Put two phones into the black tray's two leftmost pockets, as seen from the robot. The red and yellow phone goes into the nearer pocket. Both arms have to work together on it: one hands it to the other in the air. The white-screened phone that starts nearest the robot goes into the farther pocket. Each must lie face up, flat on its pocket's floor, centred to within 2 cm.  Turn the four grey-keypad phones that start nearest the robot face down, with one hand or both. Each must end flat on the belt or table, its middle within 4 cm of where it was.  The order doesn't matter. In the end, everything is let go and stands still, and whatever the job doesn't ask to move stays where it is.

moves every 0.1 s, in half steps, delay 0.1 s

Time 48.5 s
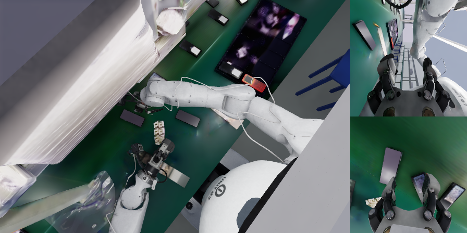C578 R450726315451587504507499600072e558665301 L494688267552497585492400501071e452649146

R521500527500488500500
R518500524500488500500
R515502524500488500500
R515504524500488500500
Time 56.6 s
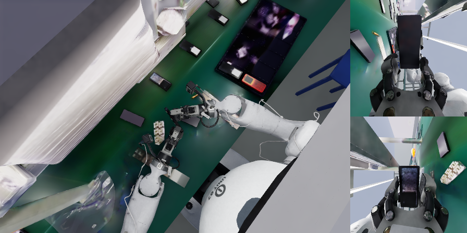C578 R492692293401504489503600506057e626682268 L503692280543495590496400496055e457659155

R502502499499500498515
hold
R515496502 L490504498
R531496505 L480504499
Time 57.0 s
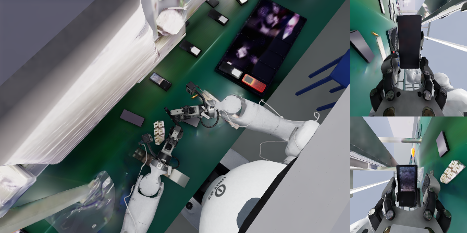C578 R493692293401504488504600505072e627681268 L503692280543494590496400496055e457659155

R529506517508498491500 L467510505495500512490
R518514530514494483500 L461516513490502522490
R499518551519492476500 L457522527487504530490
R486524566522492473500 L454528535484504533490
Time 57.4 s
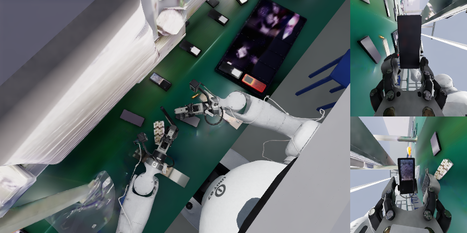C578 R497695296402514486512599511072e630678272 L497694282544503590506400501055e455656156

R485514550517494483500 L470518526490504522490
R481514546514494485500 L474520525492504521490
R477526552514494480500 L473532529487504525490
R476524561515494481500 L468528533487504525490e498498531
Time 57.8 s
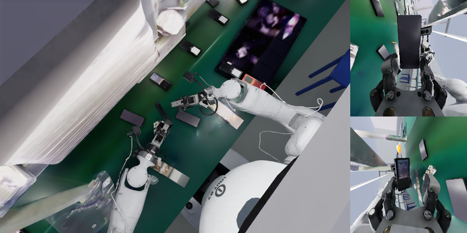C578 R494701308407532483528593524072e624677285 L489700289544521587525404510055e452653162

R475522559515494481500 L469530535489504523490e501500534
R472528562517494480500 L466530537489502523490
R472522559514494483500 L468530533489504523490
R472524559515494481500 L471530533487504525490
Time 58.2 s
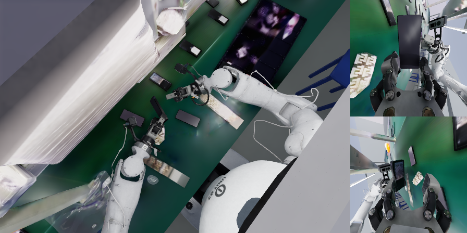C578 R489706319413546483538586535072e615675295 L483705295542535584541410517055e452652170

R469528562517494480500 L469536535486504526490
R476516545511496485500 L480524526490504519490
R477514544511496485500 L477524523490502519490
R474524549514494480500 L473534527487504525490
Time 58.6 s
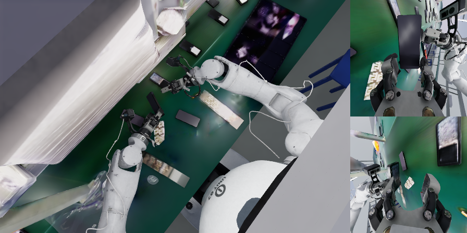C578 R485712328420558484547576545072e604673303 L478711301538548580554419523055e452649179

R471524555516494478500 L474534531486504526490
R471520549517494480500 L475532530486504526490e514496546
R474520544517494480500 L479530524487504525490e514498541
R476518540515494481500 L479526524489502523490
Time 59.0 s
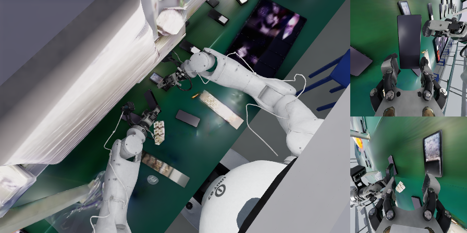C578 R480718337432572488555562555072e593669308 L474717307530561573568432528055e454647187

R478516535514494483500 L480526520487504525490
R481514533513494481500 L483524517487504525490
R483514529513494481500 L485522516489504523490
R483512526514494483500e447484504 L486524515490504522490
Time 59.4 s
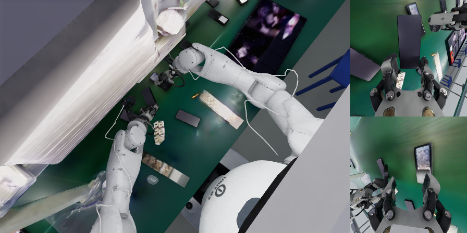C578 R477722344443582492560548563072e582665311 L471721310521571567579447531055e456645195

R486512523514494483500 L486524512487504522490
R485510519512494484500 L487522509487504522490
R487510519512494484500 L488518511490504522490
R490510516512494484500 L488518508490502522490
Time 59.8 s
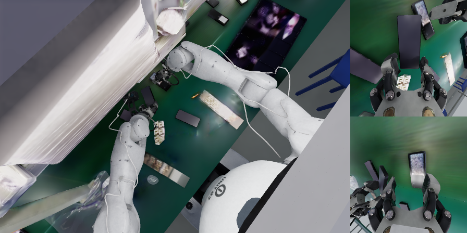C578 R475726348454589498563534570072e573661311 L468725313512578561586462532055e460643202

R492510515512494484500 L491518505487502522490
R491508514512494484500 L492518507487504522490
R491508511514494483500 L492516507489504523490
R492506509513494481500 L491516505489504523490e525502526
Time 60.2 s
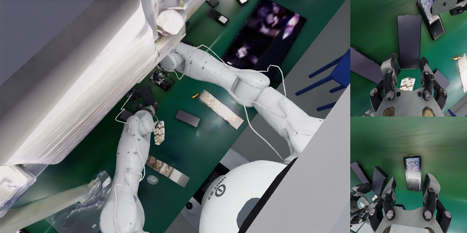C578 R474728350465594505563520576072e564658311 L467729314501584554592478533055e464642208

R494506508513494481500 L494516502489504523490e527504524
R495506510514494483500 L496516501489502521490
R497506505512496484500 L499518498489502521490
R497506503511496485500 L494514500490502519490
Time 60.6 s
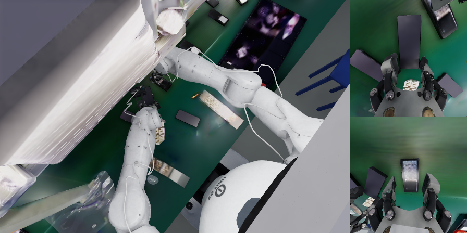C578 R474731352477597512561505579072e557654309 L466732315489587548595494532055e469642213

R497502503508498491500 L496514501494502511490
L494514500
L495512497
L499512496
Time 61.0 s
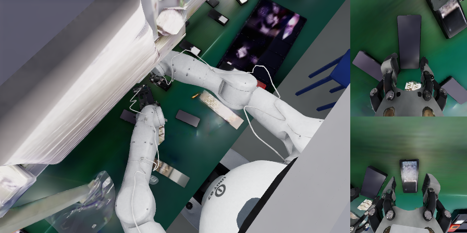C578 R474731352481597515560500580072e553653307 L466733315485588546595499532055e472642215

L500514500
L499516498
L500514497
L497510497498500501514
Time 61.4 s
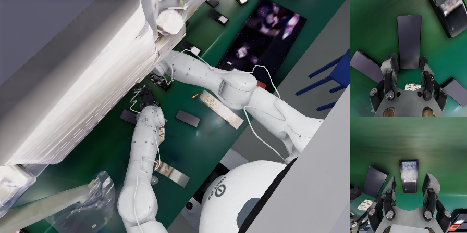C578 R474731352481597515560499580072e553653307 L466735315485588546595499532055e473643216

L500506497498500501509
L500504497498500501507
L500504497
L500504497
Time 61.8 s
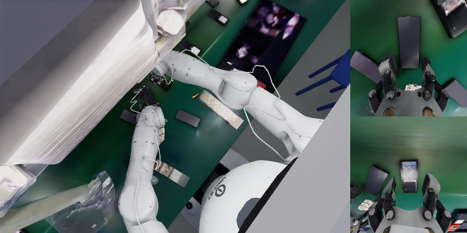C578 R474731352481597515560499580072e553653307 L466736315485588545595500531064e474643216

L497504497
L497504497
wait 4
R498510501500496500492
R497520500500494500492
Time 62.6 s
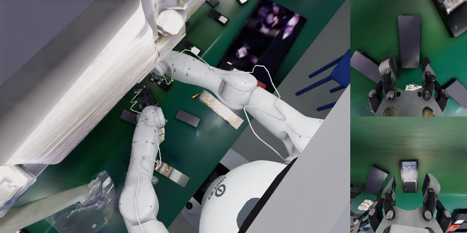C578 R473731352481597515559499580070e552653307 L466736315485588545595500532064e474644216

R500526500500496500495
R500526500
R500522500
R500516500
